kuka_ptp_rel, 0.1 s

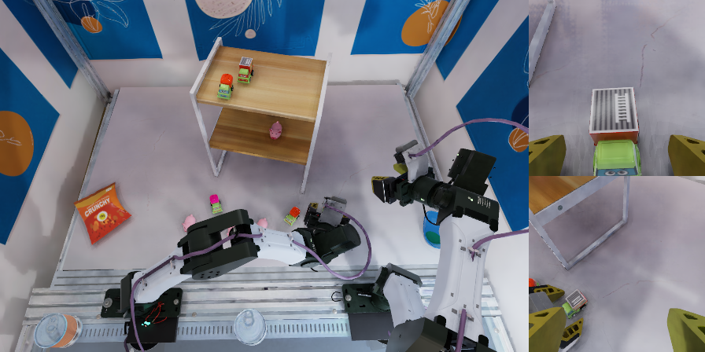R joints -28 50 48 -50 -44 -40, 247 -309 224, 71 41 -57, 49 -87 -2, 64. L joints -77 137 88 6 -50 -34, 242 -200 24, 84 -29 -46, -34 -94 -4, 63. Camera -110 -11 850, 50 0 -87, -2 -100 -1

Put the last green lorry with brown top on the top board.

R: GRIP(64.3)
L: PTP_REL {A1 0.05, A2 0.60, A3 0.32, A4 0.34, A5 -0.01, A6 0.14}
L: GRIP(63.8)
